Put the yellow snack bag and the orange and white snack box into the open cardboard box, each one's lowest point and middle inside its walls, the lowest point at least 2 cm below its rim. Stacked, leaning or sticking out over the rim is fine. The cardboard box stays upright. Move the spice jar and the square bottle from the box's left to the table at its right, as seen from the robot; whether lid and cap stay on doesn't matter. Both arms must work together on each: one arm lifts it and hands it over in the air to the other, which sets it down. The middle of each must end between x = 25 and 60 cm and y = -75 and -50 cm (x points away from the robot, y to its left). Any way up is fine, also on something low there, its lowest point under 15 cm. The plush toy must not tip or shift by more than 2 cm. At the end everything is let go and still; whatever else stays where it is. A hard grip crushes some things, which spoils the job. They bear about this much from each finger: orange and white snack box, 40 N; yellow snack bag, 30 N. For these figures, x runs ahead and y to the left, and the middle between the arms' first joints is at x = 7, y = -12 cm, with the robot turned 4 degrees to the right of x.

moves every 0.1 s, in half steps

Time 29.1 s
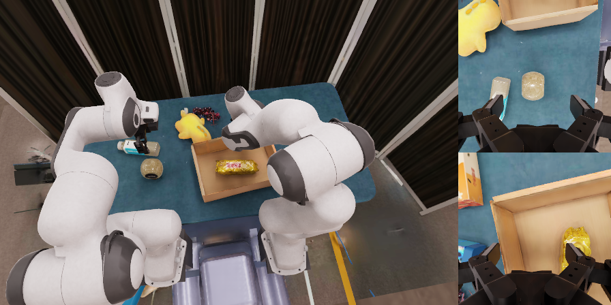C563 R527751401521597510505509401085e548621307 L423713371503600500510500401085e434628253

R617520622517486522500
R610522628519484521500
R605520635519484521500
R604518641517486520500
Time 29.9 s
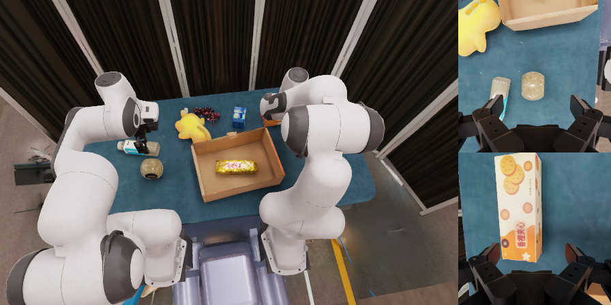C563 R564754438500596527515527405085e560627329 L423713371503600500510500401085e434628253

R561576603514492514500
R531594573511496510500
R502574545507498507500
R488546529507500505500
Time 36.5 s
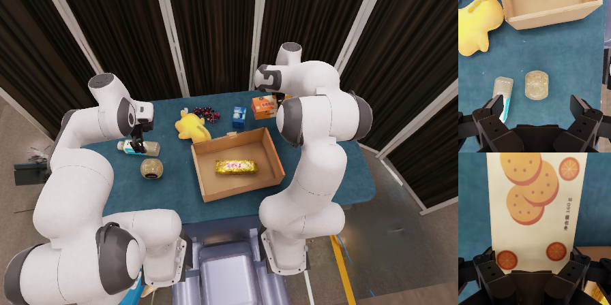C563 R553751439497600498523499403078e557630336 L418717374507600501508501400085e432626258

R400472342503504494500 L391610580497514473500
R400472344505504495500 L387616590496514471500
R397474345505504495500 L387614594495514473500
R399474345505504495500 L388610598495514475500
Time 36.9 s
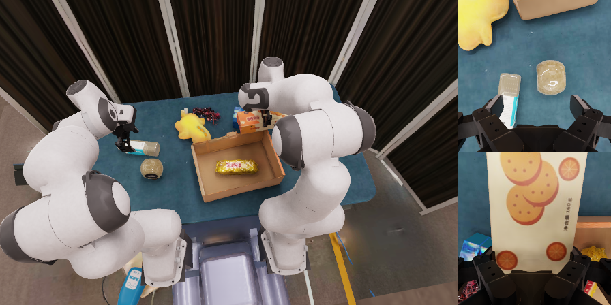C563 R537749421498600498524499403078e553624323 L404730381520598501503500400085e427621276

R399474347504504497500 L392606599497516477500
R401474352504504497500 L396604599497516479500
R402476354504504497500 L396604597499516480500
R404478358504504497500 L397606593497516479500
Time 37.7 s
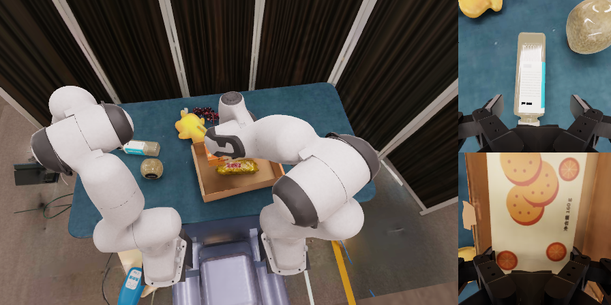C563 R500749380498600499528499404078e548620295 L377762402539592497491500400085e415633329

R498542471504508497500 L506578529497506490500
R509528491502508498500 L509542521501504494500
R508512501500508498500 L502514518
R505504505500506498500 L496500516
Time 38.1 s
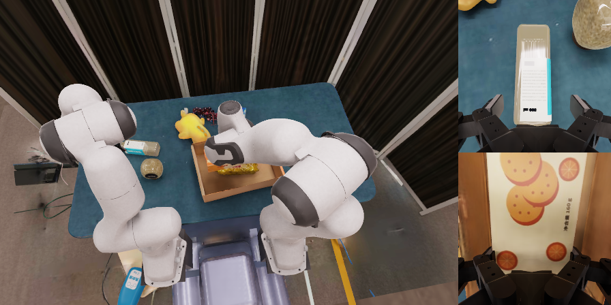C563 R500754377499600499527500404078e548620296 L379770403541591494489498401085e414638336

R505500505500506498500 L496498514
R505498505502506498500 L497500510
R505498505502506498500 L499502508
R505500505500506498500 L501504504
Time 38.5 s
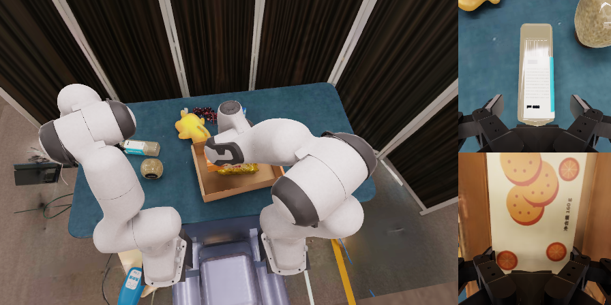C563 R500754377498600500527500404078e548620296 L378769405541591496489500401085e413638336

R508500503500506498500 L504504503
R508500503500506498500 L504504503
R508500503500506498500 L502504502
R508500503500506498500 L502504502
R508500503500506498500 L502504502
R506500503500506498500 L502504502
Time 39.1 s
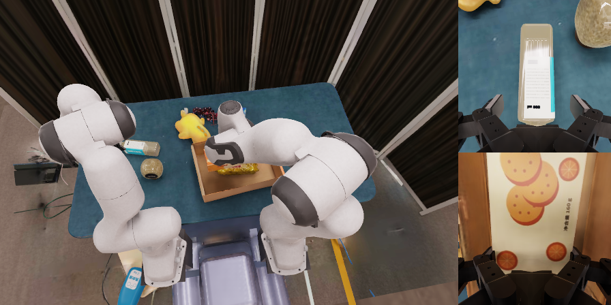C563 R500754377498600500526500403078e548620296 L378769405542591496489500401085e413638336

R506500503 L502504502
R504500501 L502504502
L502504502
L500504502
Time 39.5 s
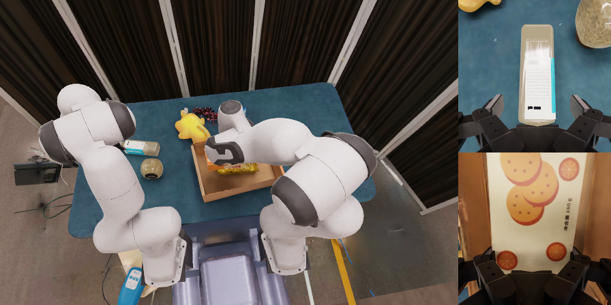C563 R501754377498600500524500403078e548620296 L378769405542591496489500401085e413638336

hold
hold
hold
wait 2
R502530498500496498500 L510520497
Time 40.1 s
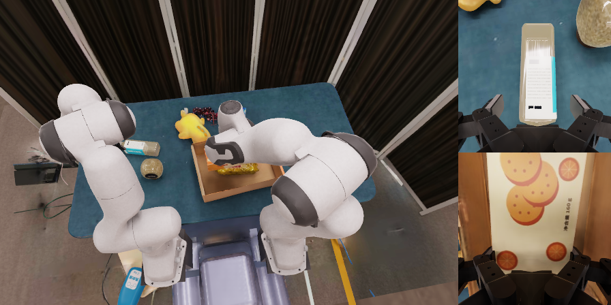C563 R501754377499600500524500403078e547620297 L378770405542591496489500401085e413639337

R501560496500492500500 L521540495
R499576496500492502500 L529558494
R499584496497494504500 L529570492
R496574499 L525570491
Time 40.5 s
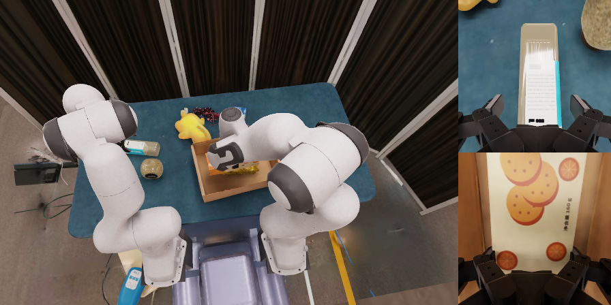C563 R501763376499600500527500404078e546621304 L382777405544590495489500401085e413641340

R496564503 L523564491
R495542507 L513544492501500504460
R493524507 L507526493501500504460
R493510507502498500507 L499510494501500504460
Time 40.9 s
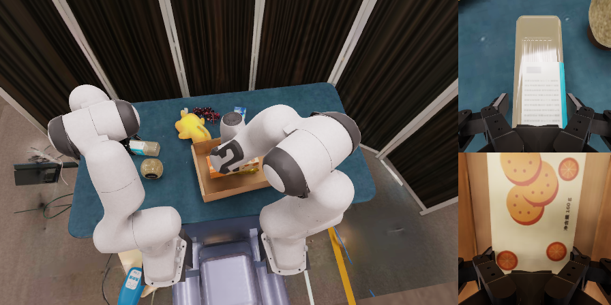C563 R502769376498600499527499404079e544622311 L385784404544589494488499401068e413644343

R493506507502498500507 L497502496503498504460
R493506505502500500505 L496500497503498504460
R493508505 L496500497503498504460
R493484505 L498480498501498504460
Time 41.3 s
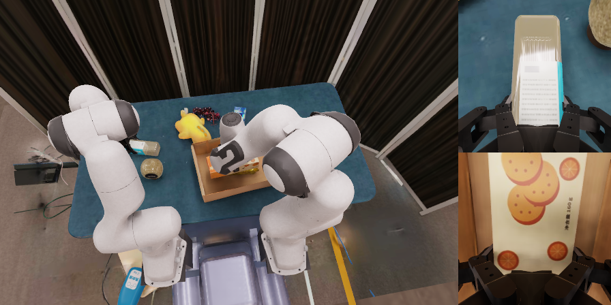C563 R502769376499600499528500404085e545622311 L385783404544589494488499401049e413644342

R493462505 L499458496501498504460
R500422514499502508500 L499424496501498504460
R507386521498502514500 L499388496501498504460
R528356546494506529500 L505342493
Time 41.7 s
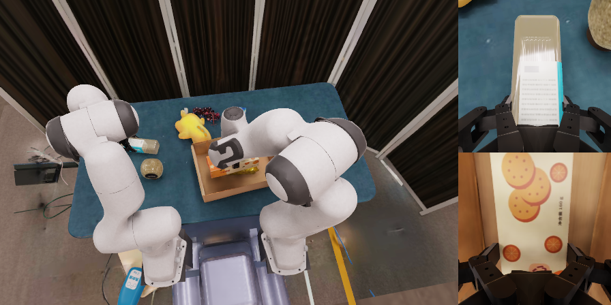C563 R502762379496600498525499403085e547621305 L384778406544590495488500401049e413641340

R548338565492508543500 L514308486
R559336574491510555500 L560316476499494504490
R560342577490510561500 L605338466499490504490
R537392559491508553500 L653390454497488504490
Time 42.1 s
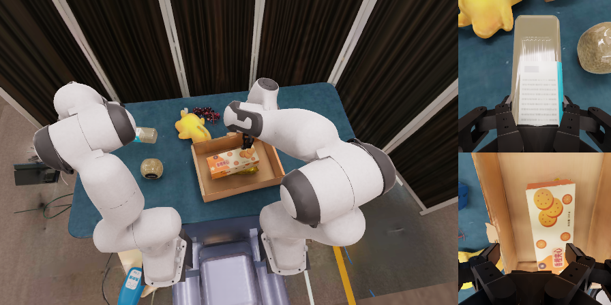C563 R513739391473596496516501401085e554620293 L390756407543590497491501400049e417632327

R512438546492504543500 L683434443496486501490
R489476523494498529500 L691464441497486504490
R477496507493494519500 L687478444499484506490
R475500503496494512500 L682478447503482504490
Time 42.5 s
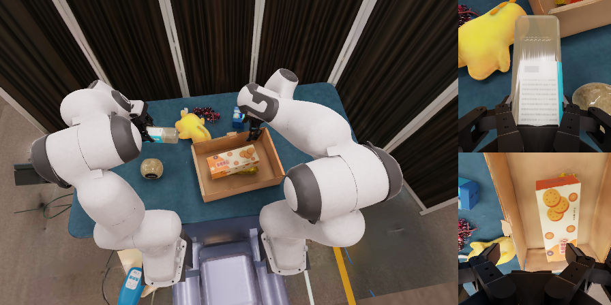C563 R516734395462592495512500401085e556620293 L418752402544590496495498400049e425625315

R478498501497494510500 L680474451506480503490
R478494501499494510500 L675470455506478503490
R478494501499494510500 L673470454506478503490
R478492501499494510500 L671470458506478503490
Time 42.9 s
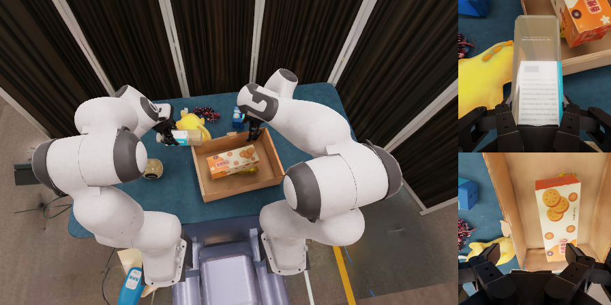C563 R516735395462592495512500401085e556620294 L445752398544590499503497400049e430622307

R478492501499494510500 L671470458506480503490
R478492501499494510500 L669472460506480503490
R478494501499494510500 L668472462506480503490
R478494501499494510500 L661474471506480503490
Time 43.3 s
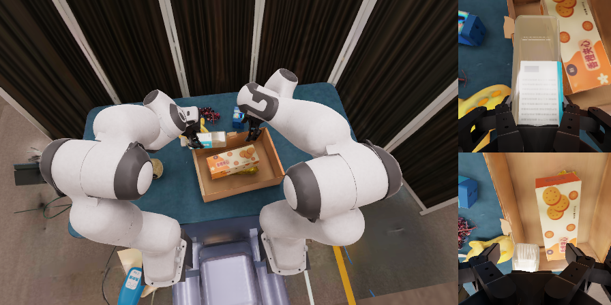C563 R515734395460592495513500401085e556620294 L473751394543590502509497400049e435621302

R484496502499494508500 L656474480506482503490
R486496502499494506500 L630476491506486501490
R488496502499496506500 L608480504506488501490
R488496502499496506500 L565484513506490501490
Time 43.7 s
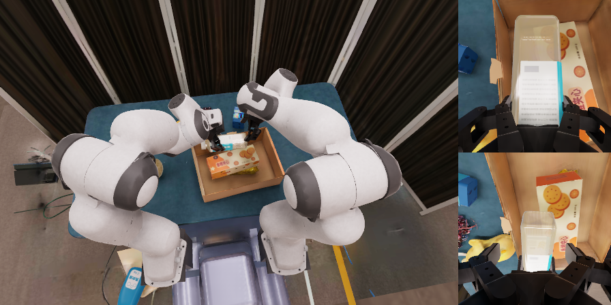C563 R515734395460592495513500401085e555620294 L493749390542591503513498401049e438621301

R488496500499496506500 L532486518506492501490
R488496500499496506500 L510488517506492501490
R488498500499496506500 L502486516506494501490
R488498500499496506500 L502484512506494501490
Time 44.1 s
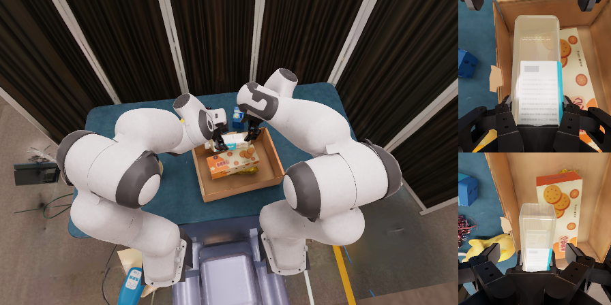C563 R515734395460592495513500401085e555620294 L495750391542591504514498401049e439622303

R488498500499496506500 L502484512506494499490
R488496500499496506500 L502482512506494499490
R488496500499496506500 L502484512506494501490
R490498501499496506500 L502484512506494501490
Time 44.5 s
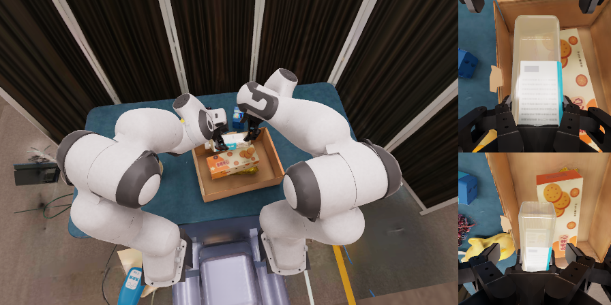C563 R514734395459591494514500401085e555620294 L496750391542591504514498401049e439622303

R492498501 L502484512506494501490
R494498501 L502484512506494501490
R494498501 L502482512506494501490
R494498501 L502482512506494501490
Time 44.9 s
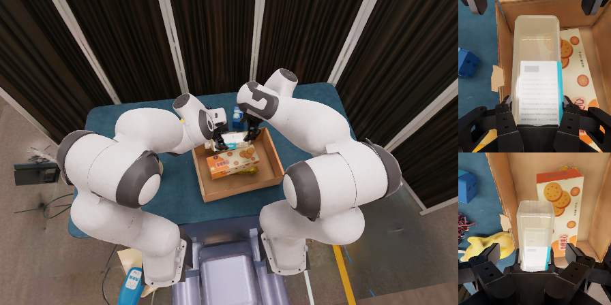C563 R514734395458591494515500401085e555620295 L495749392542591505515498401049e439622303

R496498503 L503484508504496501490
R498498502 L501486504
L501488504
L502488502
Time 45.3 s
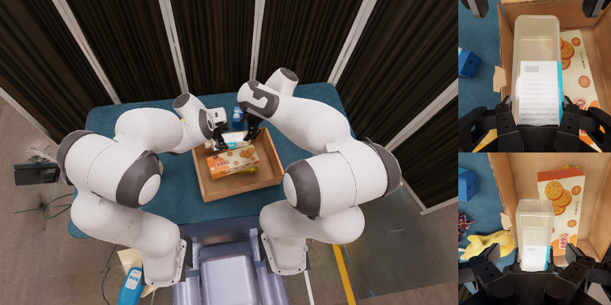C563 R513734395458590493515500401085e556620295 L496749392542591505516498401049e439622303

L502488502
L502488502
L502488502
L502488502
L502488502
L500488502
L498490500
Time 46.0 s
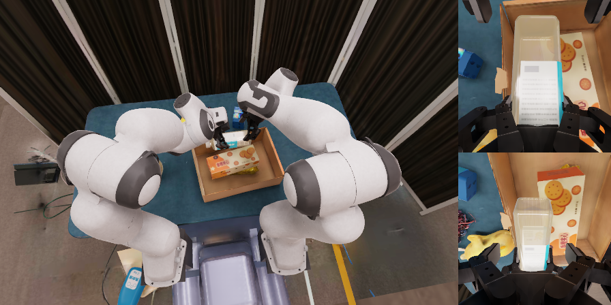C563 R513734395457590493516500401085e556620295 L496748393542590506517499401049e439622302

L496492499
L494494497
L494496497
L494496497
L494496497
L494496497
L494496497
L494496497
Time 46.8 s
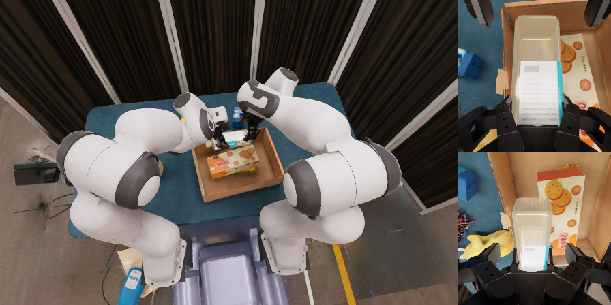C563 R513734395457590493516500401085e556620295 L496748393542590507517499401049e439622302

L494498497
L495500495
L495502495
L497502494
L497502494
R489522505 L497502494
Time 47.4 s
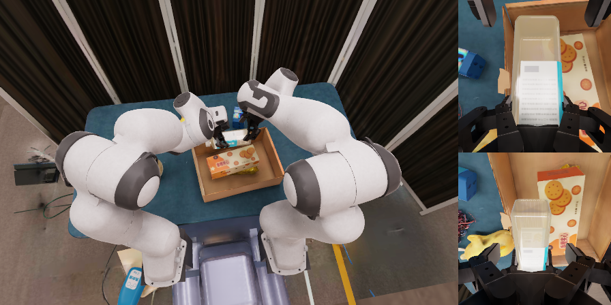C563 R513734395457590493516500401085e555620296 L496747393542590507517500401049e439622302

R481542508 L497502494
R475562507 L497504494
R473574508 L497502494
R475578505 L497502494
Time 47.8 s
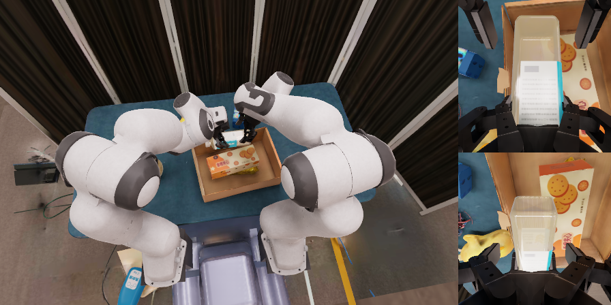C563 R509740395456589492516499401085e554620301 L496747393542591507517500401049e439622302

R475574503 L499502496
R484556500503500494460
R492538501503500494460
R500520502504500497460
